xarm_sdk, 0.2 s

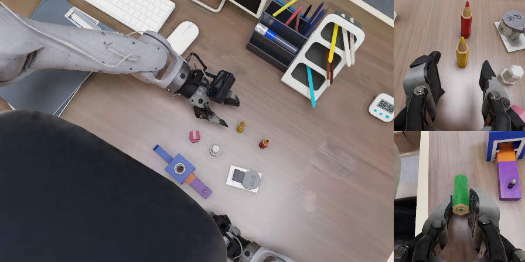R 146 -74 29, 4 92 -39, 98 -11 -14, 19. L 406 -4 83, 5 -91 -42, -100 -5 0, 45. Camera 194 -44 967, 15 9 -98, 54 -84 0
right.set_servo_cartesian([146.5, -74.2, 29.3, -160.2, -65.2, 65.8])
right.set_gripper_position(131)
left.set_servo_cartesian([405.9, -4.1, 82.8, -179.4, -65.0, -87.8])
left.set_gripper_position(320)

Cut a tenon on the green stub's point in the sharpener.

right.set_servo_cartesian([147.7, -74.3, 29.1, -161.5, -65.4, 66.6])
right.set_gripper_position(255)
left.set_servo_cartesian([405.7, -9.6, 76.5, -179.6, -64.9, -87.7])
left.set_gripper_position(323)
